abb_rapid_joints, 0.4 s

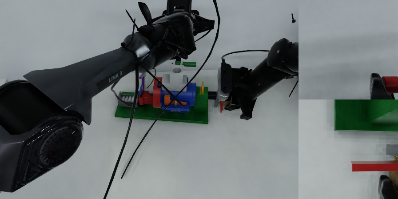R joints 9 122 -79 26 35 -96, 457 -175 34, 29 30 -91, 96 -15 25, 15. L joints -41 130 -116 64 33 -74, 547 -43 243, 92 -14 -35, -15 -99 0, 28. Camera -12 20 547, 69 4 -72, 0 -100 -5
T_ROB_R: MoveAbsJ [8.9,122.3,-79.5,26.2,34.7,-96.1], vmax, fine, tool0;
T_ROB_R: g_MoveTo 15.4;
T_ROB_L: MoveAbsJ [-40.7,129.7,-115.9,64.4,32.6,-74.3], vmax, fine, tool0;
T_ROB_L: g_MoveTo 28.4;

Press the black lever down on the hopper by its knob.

T_ROB_R: g_MoveTo 8.9;
T_ROB_L: MoveAbsJ [-40.2,129.8,-116.3,63.4,32.4,-73.6], vmax, fine, tool0;
